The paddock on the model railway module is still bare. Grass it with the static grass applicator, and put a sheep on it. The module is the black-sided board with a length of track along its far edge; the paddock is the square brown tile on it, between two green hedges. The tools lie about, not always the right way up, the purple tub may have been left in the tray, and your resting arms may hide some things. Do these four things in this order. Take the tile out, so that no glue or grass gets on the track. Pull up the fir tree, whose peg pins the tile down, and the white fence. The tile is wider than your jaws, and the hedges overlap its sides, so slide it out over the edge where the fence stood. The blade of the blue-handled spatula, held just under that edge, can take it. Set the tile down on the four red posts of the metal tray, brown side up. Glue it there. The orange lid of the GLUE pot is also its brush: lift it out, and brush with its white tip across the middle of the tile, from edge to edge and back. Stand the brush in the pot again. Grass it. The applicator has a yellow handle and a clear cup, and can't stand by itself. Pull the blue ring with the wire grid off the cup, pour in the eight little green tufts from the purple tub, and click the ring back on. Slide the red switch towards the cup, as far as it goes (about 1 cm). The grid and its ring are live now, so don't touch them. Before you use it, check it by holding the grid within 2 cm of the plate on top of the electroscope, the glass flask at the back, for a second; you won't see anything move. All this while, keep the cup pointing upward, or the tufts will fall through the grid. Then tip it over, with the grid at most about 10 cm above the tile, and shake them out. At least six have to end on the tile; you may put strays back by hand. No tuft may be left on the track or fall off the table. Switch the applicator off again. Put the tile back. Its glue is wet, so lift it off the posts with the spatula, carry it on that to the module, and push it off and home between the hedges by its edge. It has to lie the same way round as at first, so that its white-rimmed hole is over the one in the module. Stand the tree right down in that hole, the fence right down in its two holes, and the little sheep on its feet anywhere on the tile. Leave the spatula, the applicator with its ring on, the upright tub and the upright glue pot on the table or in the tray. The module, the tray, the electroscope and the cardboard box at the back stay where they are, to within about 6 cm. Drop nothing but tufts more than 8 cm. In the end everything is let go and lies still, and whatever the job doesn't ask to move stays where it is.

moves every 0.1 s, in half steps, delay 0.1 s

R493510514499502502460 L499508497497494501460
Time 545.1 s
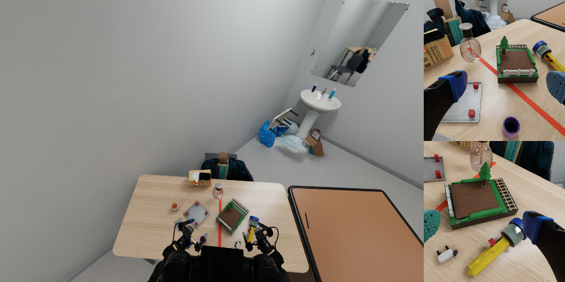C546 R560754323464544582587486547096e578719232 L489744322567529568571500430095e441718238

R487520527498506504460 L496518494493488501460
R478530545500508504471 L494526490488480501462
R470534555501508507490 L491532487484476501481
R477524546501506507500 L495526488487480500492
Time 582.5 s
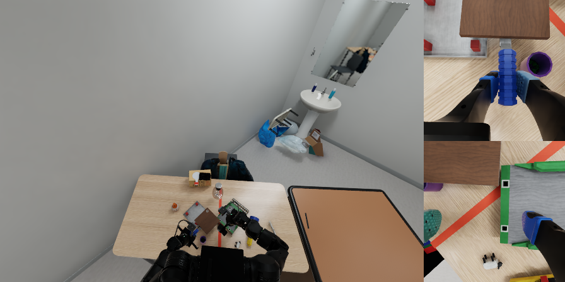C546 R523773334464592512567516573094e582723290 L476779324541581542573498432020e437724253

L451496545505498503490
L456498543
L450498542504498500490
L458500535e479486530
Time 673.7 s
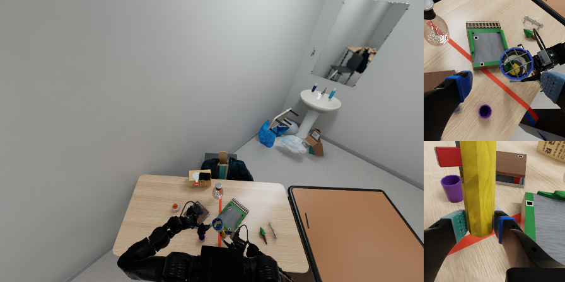C546 R520782321420533550552498585030e580732261 L497732328573560532556474421082e421701275

R441498470495500506490 L453494490505484498500
R438498471494500508490 L461522476504484500500
R436500477492502507490 L463532470507478495500
R445498479494500508490 L478528473502484496500
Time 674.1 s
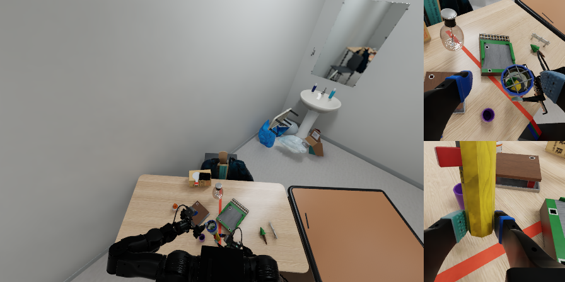C546 R508782317419532550553503585030e575734259 L489731327572549549566475429082e418679276

R469498496494502508490 L495540475503484495500
R485500513492504507490 L507554472510480489500
R487500516492504507490 L511560465504480484500
R496496521496502509490 L513562466504480484500
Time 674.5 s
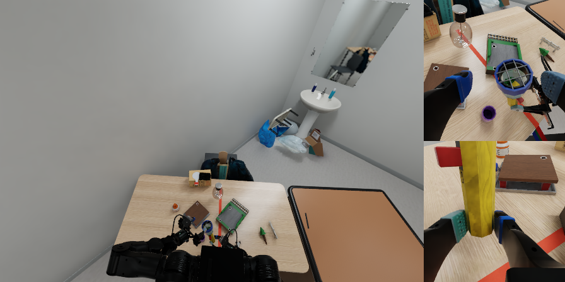C546 R503782316418530549554510584030e572736259 L489740322568543560572476435082e419686274

R504496522496502507490 L514564467504480487500
R508496524496502507490 L518572464503480486500
R503494517 L514546476502486487500
R500496509 L513542479503486490500
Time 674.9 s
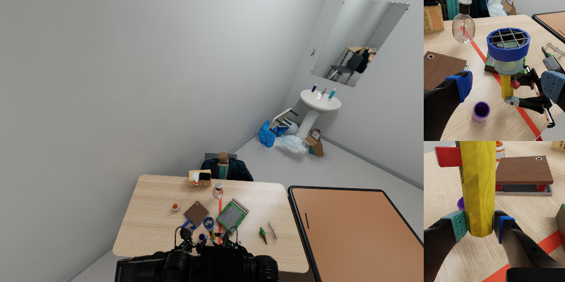C546 R505782320418528549555514583030e571736261 L491752316563536569577473443082e421703267

R498498504 L512538481506486492500
L511546479502486492500
R497496501 L511534483502490492500
R497496501 L509526487503492495500
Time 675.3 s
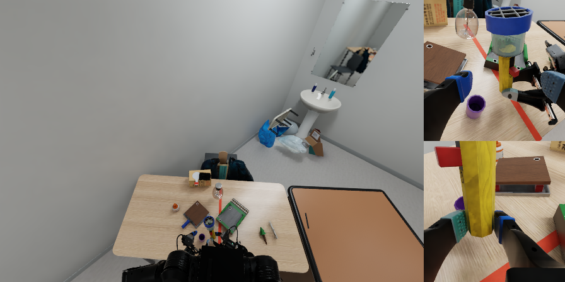C546 R505782320418528549554514583030e571736262 L492757314560530574580473447082e424711262

L508522488503494495500
L507518490500494496500
L506516492500494496500
L506512492502496496500
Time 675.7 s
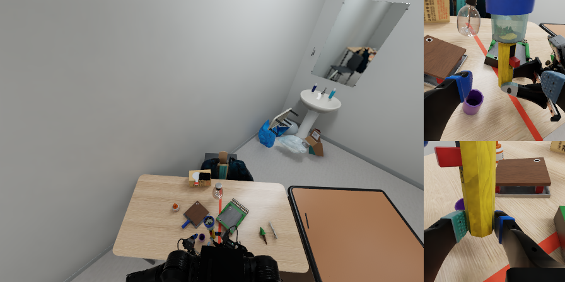C546 R504782320418528549554514583030e571736262 L493761312557527578582472450082e428715259

L506514492502496496500
L506514492
L505510494
L504504497
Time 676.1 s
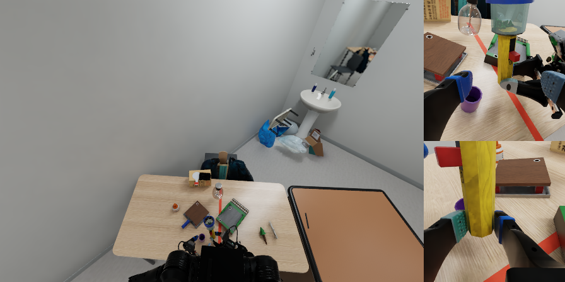C546 R504782320418528549554514583030e571736262 L494764311556526579582471451082e429717257

hold
hold
hold
hold
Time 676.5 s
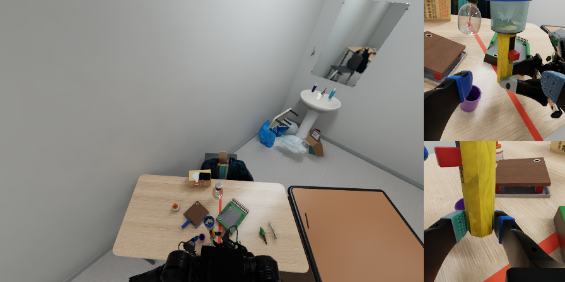C546 R504782320418528549554514583030e571736261 L494764310556525579582471451082e430718257

hold
R513498487496500496490 L495498511504500504460
R528496476488500492490 L488494519510502512460
R533494479483500489490 L480492526513504522460
R531492487478502487490 L474492530517506529470
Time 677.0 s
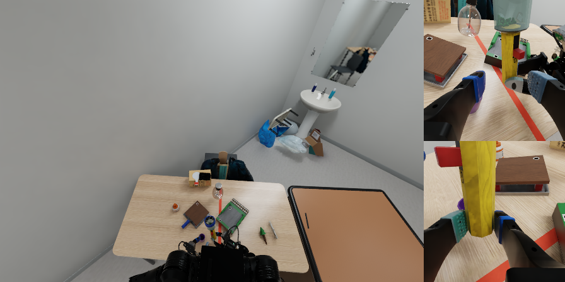C546 R508781318419535547555518581030e574735260 L493764312555526579583479449039e429717258

R510482516479502489490 L473490531521510530482
R491476536482500491490 L472492533521510533493
R482482545488500492490 L469490536522510536500
R481482551494502495490 L469488536522510536500
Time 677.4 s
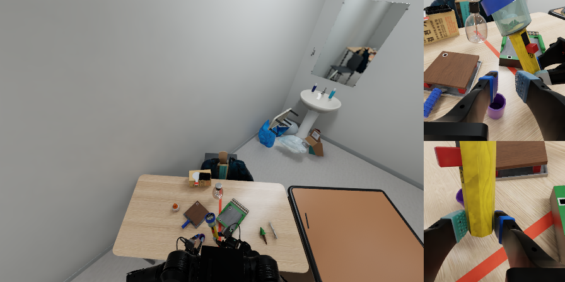C546 R508779322423548542558526577030e575734260 L488763317555528579581504442021e426714262

R489492530 L471488535521510535500
R499496515 L475490532521510533500
R504502504 L487490525521510533500
R503502504 L497490519521510535500
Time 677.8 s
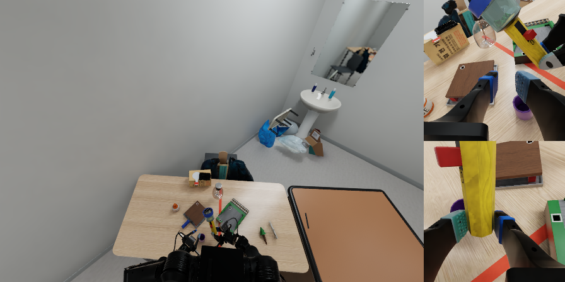C546 R507778325423549542559526577030e574735262 L484762321554530579573531439021e424711265

R503502504 L515488510521510533500
R503502504 L530486504521510530500e507512490
L538488501520508528500e512520486
L538488499520506528500
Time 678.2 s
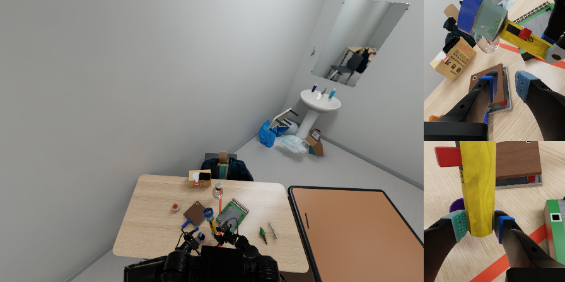C546 R507778325424549542559526577030e574735263 L489760323553531579557557440021e425712265

L539492493517508529500
L537488498515508523500
L529488501513506515500e513518484
L521490502512504513500e514518480
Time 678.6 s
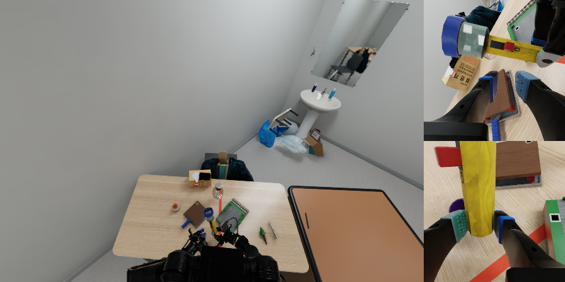C546 R507778325424549542559526577030e574735263 L496759321553532579541572444021e427715264

L515494501509500513500
L515496496507502513500
L516494499506502510500
L511496501504502504500
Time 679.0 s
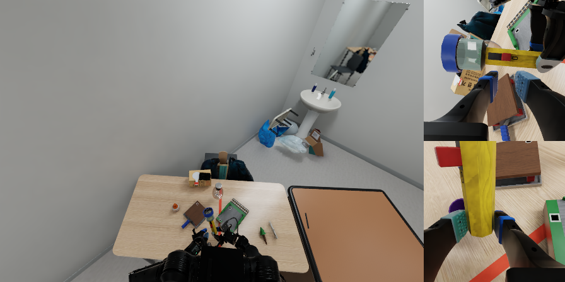C546 R507778325424549542559526577030e574735263 L498759320551533580533578447021e429718262

L511494501504502504500
L512494504508502511500e510510489
L510494503505500507500e511510487
L503494504
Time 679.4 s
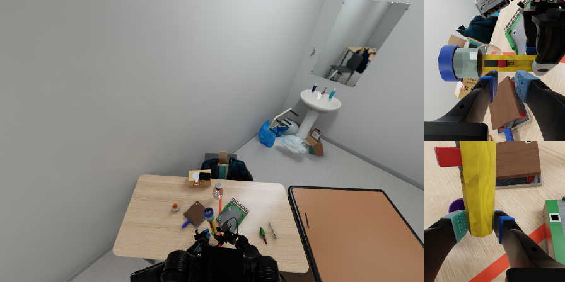C546 R507778325424549542559526577030e574735263 L500759320551532580527582449021e430719261

hold
hold
L499496502
hold
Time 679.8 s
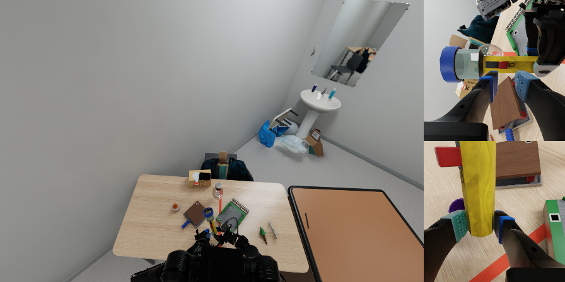C546 R507778325424549542559526577030e574735263 L501758320550532580528582450021e431720260

hold
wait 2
L504508511504500502500
L507514521506500501500
L512520535507498499500
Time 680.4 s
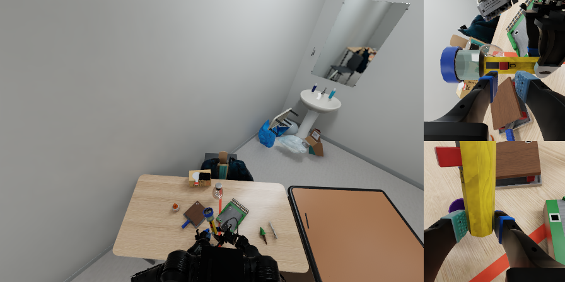C546 R507778325424549542559526577030e574735263 L501759321550532581528582450021e431721260

L518516540507498499500
L513508529
L512502521
L511504519501500498500
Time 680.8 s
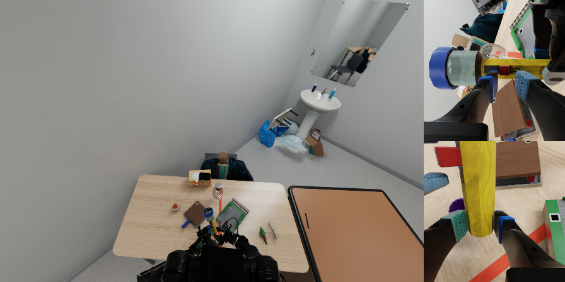C546 R507778325424549542559526577030e574735263 L503762327548529583529584454021e435725262

L504498518
L496490516
L492486512
L491482513
